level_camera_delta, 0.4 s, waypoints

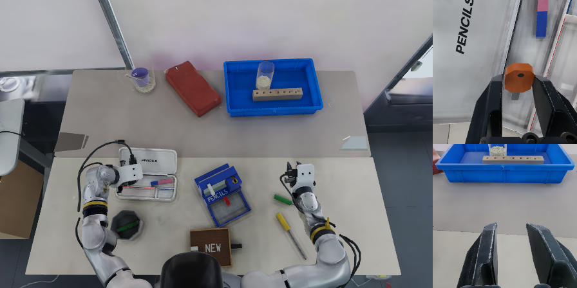R 245 912 347, -9 34 94, 100 0 10, 24. L -276 983 329, 36 88 30, 18 24 -95, 23. Camera 1039, 0 91 42, 100 0 0

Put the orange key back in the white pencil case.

R500500500500500500501 L500515500498500500477
